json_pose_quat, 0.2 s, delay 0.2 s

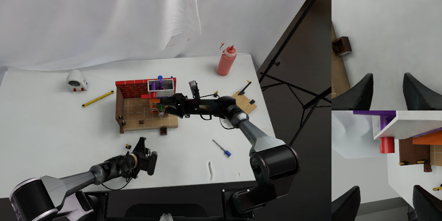R 337 -15 249, 18 95 -27, -3 -26 -96, 61. L 193 74 72, 36 -34 -87, -86 25 -45, 34. Camera -7 -10 940, 42 0 -91, -3 -100 -1
{"right": {"position": [0.337, -0.015, 0.249], "rotation": [0.603, -0.793, 0.069, -0.063], "gripper": 0.061}, "left": {"position": [0.193, 0.074, 0.072], "rotation": [0.053, -0.561, 0.787, -0.250], "gripper": 0.034}}

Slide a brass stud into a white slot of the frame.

{"right": {"position": [0.337, -0.015, 0.248], "gripper": 0.062}, "left": {"position": [0.198, 0.098, 0.069], "rotation": [0.129, -0.437, 0.871, -0.182]}}
